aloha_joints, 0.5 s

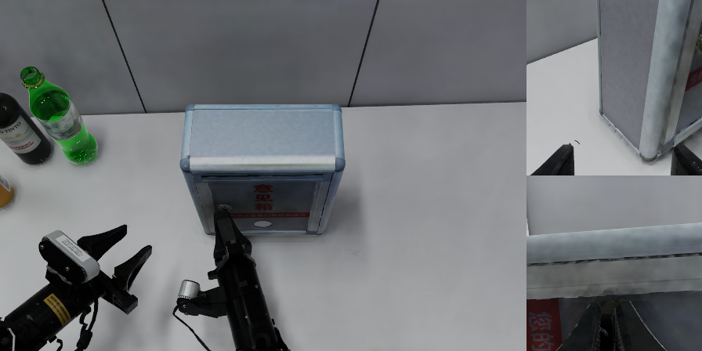R joints 57 132 -68 45 -64 -108, 413 57 139, 96 28 -6, 8 -7 99, 5. L joints 1 98 -32 51 -50 -23, 377 187 148, 73 -57 -37, -61 -79 0, 44. Camera 150 -12 861, 42 1 -91, -1 -100 -1
[0.014, 1.706, -0.552, 0.895, -0.879, -0.403, 0.45, 1.000, 2.297, -1.188, 0.785, -1.113, -1.887, 0.05]

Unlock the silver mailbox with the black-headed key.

[0.014, 1.706, -0.552, 0.895, -0.879, -0.403, 0.45, 1.071, 2.355, -1.328, 1.067, -1.164, -1.639, 0.01]
